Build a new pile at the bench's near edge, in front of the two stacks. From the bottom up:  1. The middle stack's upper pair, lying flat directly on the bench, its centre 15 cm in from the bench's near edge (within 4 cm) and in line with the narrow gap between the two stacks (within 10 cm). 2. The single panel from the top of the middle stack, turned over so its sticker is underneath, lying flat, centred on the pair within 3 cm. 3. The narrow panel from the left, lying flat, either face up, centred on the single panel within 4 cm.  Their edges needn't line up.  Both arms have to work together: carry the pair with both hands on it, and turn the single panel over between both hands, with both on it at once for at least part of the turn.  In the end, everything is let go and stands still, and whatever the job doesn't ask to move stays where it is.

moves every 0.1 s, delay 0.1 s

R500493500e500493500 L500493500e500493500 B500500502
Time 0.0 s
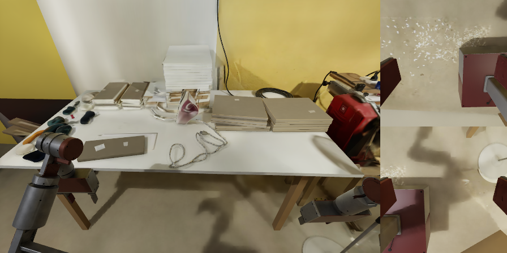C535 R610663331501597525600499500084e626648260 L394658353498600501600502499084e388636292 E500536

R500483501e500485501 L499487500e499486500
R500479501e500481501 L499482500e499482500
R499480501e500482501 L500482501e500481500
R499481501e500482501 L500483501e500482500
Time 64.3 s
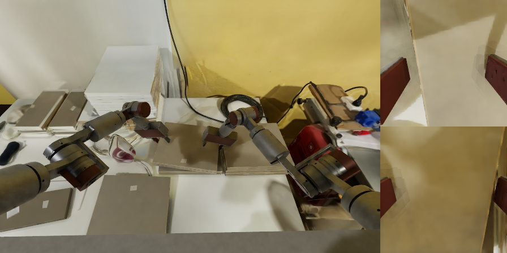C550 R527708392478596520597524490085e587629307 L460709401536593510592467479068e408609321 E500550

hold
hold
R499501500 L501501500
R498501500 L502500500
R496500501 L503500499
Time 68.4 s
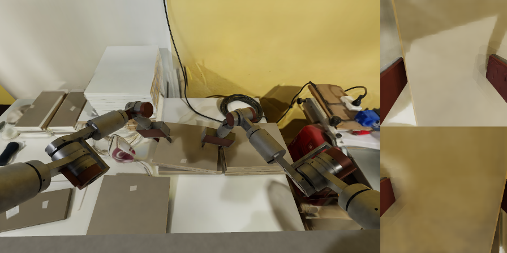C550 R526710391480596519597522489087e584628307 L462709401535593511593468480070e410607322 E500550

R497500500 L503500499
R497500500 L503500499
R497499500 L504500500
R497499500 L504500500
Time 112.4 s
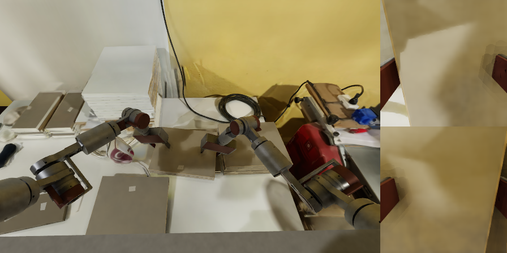C550 R523710382472594520595530491080e590637298 L459708392532594511594471481081e396620313 E500550

R498499501 L504500499
R498499500 L503500500
L503500500
L503500500
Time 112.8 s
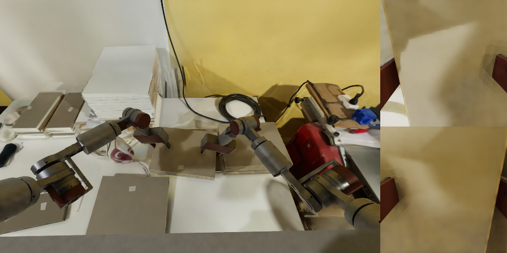C550 R523710382473594520595530491080e590637298 L459708392531594511594471482081e396620313 E500550

L502500499
R498500500 L502500499
R498500501
R498499501
R498499500 L502499500
hold
hold
L502500500
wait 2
L502500500
hold
R498500501 L502500499
R497500501 L503500499
R497499500 L503500500
R497499500 L503499500
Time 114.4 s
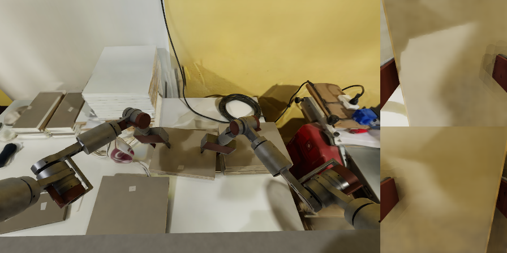C550 R523710382473594520595529491080e589637298 L460708392531594511594471482081e396619314 E500550

R497500500 L503499500
R497500500 L503500499
R497499501 L503500499
R496499501 L503500500
R497500500 L503500500
R497499500 L503499500
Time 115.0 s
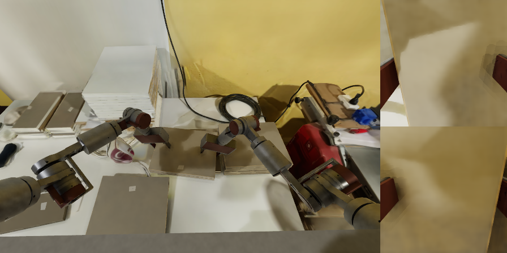C550 R523710382473594520595529491081e589636298 L460708392531594511594471482082e397619314 E500550

R497499500 L503499499
R497499500 L503500499
R497499500 L503500500
R497499501 L503500500
R497499501 L503499499
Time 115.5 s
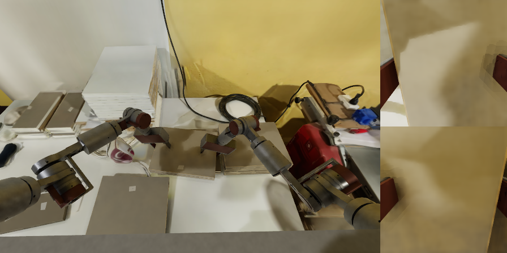C550 R523710382473594520595529491081e589636298 L460708392531595511594472482082e397619314 E500550

R497499500 L503499499
R497499500 L503500500
R497499500 L503500500
R497499500 L503499500
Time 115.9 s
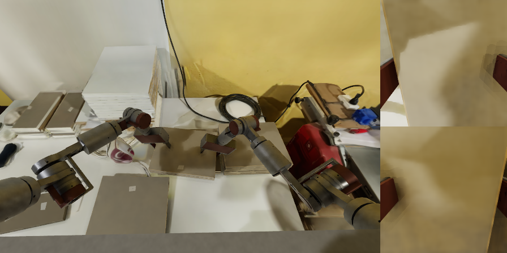C550 R523710382473594520595529491081e589636298 L460709392531595511594472482082e397619314 E500550

R498499500 L503499499
R498499501 L502500499
R497499501 L502500500
R497499500 L503499500
R497499500 L503499499
R496499500 L504500499
R496499501 L504500499
R496499501 L504499500
R496499500 L504500500
R496500500 L505500499
R496500501 L504499499
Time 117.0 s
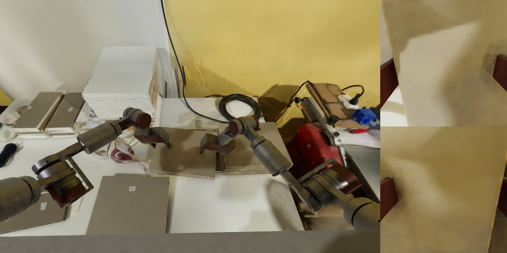C550 R523710382473594520595529491082e589636299 L460709392530595511594472482082e397619314 E500550

R496499500 L504499499
R496499500 L504500499
R496499501 L503500499
R496499501 L503499500
